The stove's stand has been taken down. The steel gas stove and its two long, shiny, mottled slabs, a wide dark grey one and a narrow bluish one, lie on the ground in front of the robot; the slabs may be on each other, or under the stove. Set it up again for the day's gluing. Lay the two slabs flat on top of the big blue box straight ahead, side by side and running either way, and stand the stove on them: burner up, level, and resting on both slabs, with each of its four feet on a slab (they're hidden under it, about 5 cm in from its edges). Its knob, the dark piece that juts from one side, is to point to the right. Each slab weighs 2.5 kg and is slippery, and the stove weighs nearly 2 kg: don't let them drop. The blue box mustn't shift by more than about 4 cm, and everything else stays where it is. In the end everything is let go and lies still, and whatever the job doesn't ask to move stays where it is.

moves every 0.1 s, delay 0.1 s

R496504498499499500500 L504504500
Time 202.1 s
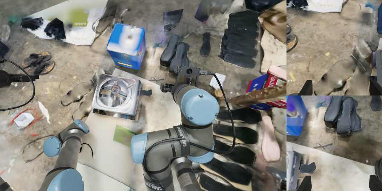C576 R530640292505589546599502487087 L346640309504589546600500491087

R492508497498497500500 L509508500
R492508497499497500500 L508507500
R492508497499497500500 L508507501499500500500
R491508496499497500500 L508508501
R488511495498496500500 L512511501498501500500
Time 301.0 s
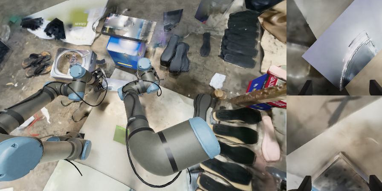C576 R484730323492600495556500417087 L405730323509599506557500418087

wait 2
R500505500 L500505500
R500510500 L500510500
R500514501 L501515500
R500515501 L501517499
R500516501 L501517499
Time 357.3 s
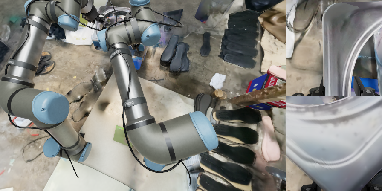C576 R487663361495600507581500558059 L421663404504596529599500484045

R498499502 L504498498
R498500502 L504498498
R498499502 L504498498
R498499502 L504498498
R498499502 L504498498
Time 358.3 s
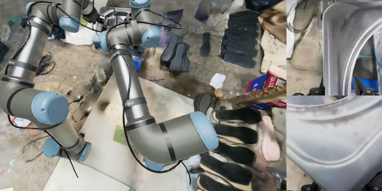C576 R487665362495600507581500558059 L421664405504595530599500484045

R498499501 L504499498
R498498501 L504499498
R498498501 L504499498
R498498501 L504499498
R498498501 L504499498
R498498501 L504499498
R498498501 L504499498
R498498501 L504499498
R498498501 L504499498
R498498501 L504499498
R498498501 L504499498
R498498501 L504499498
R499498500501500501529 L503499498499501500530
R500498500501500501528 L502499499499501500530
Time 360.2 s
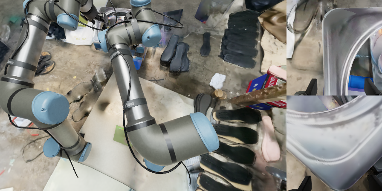C576 R487662362494600508581500558087 L422660404505595529599500483075

R500481500 L501485500
R500486500 L500489500
R500487499 L500489499
R499487499 L500488498
R499483498 L501484498
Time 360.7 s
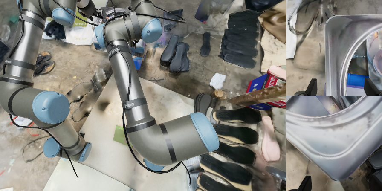C576 R487655361494599508581500558087 L422654404505595529599500483075

R499483498 L501485498
R499483498 L501485498
R499484499 L500487498
R499485496 L500487496
R499486494 L500487494
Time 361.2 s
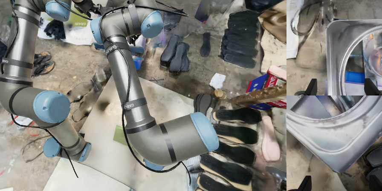C576 R487647360494599508581500558087 L422646403505595529599500483075

R498485492 L500486492
R498483492 L500483491
R499483491 L500483491
R499484492 L500484492
R499485492 L500484491
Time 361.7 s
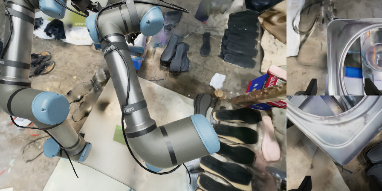C576 R487642357494600508581500558087 L421641400505596529599500483075

R498485492 L500484491
R499484491 L499483490
R499483492 L499483491
R499487494 L500487492
R499488494 L500488493
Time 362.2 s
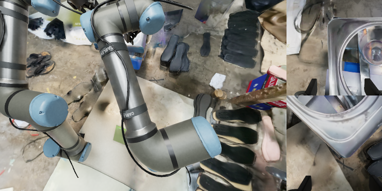C576 R486635353494599508581500558087 L421634396505596529599500483075

R499488493 L500488493
R500490495 L500490494
R500495498 L500494497
L501498499
hold
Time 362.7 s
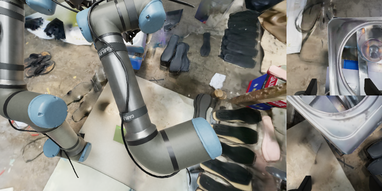C576 R486633352494599508581500558087 L421632395505596529599500483075

hold
hold
hold
hold
hold
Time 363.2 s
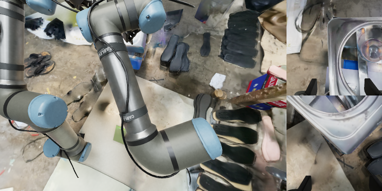C576 R486632352494599508581500558087 L421631395505596529599500483075

hold
hold
hold
hold
hold
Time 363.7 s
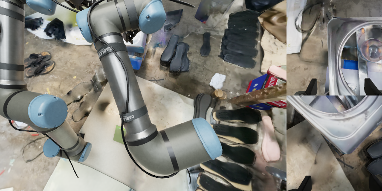C576 R486632352494599508581500558087 L421631394505596529599500483075

hold
hold
hold
hold
hold
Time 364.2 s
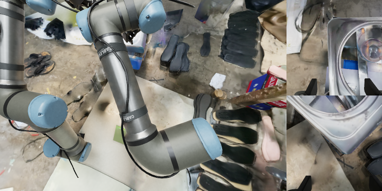C576 R486632352494599508581500558087 L421631394505596529599500483075

done
